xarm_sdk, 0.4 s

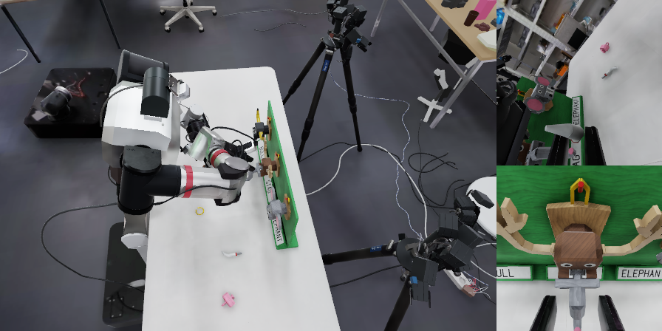R 332 40 226, 74 -3 -67, 0 -100 5, 38. L 167 77 213, 26 -94 -21, -60 1 -80, 13. Camera 231 -695 1285, 7 57 -82, 99 -13 0
right.set_servo_cartesian([331.9, 39.7, 225.8, 175.9, -48.1, 2.9])
right.set_gripper_position(374)
left.set_servo_cartesian([167.0, 77.2, 212.7, -104.6, -34.6, -155.9])
left.set_gripper_position(129)

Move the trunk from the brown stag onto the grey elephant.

right.set_servo_cartesian([323.6, 38.2, 220.4, 179.7, -31.9, -0.1])
right.set_gripper_position(367)
left.set_servo_cartesian([166.8, 77.4, 212.6, -104.7, -34.6, -155.9])
left.set_gripper_position(0)
